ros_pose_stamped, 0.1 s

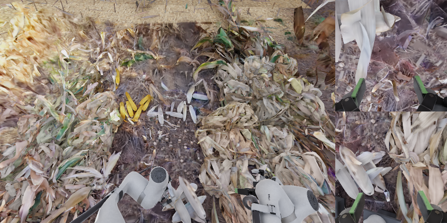R 351 -414 586, 24 37 -90, 10 -93 -36, 90. L 359 48 499, 6 2 -100, -57 82 -2, 87. Camera 146 -10 1547, 61 4 -79, 6 -100 0
right_pose: {position: {x: 0.3513, y: -0.4142, z: 0.5857}, orientation: {x: -0.973, y: -0.027, z: -0.128, w: 0.189}}
right_gripper: {position: 0.0905}
left_pose: {position: {x: 0.3588, y: 0.0485, z: 0.4994}, orientation: {x: -0.299, y: 0.954, z: -0.001, w: 0.031}}
left_gripper: {position: 0.0866}

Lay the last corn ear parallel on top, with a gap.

right_pose: {position: {x: 0.3512, y: -0.4142, z: 0.5856}, orientation: {x: -0.973, y: -0.027, z: -0.128, w: 0.189}}
left_pose: {position: {x: 0.3707, y: 0.0900, z: 0.4974}, orientation: {x: -0.290, y: 0.957, z: 0.007, w: 0.025}}
left_gripper: {position: 0.0871}
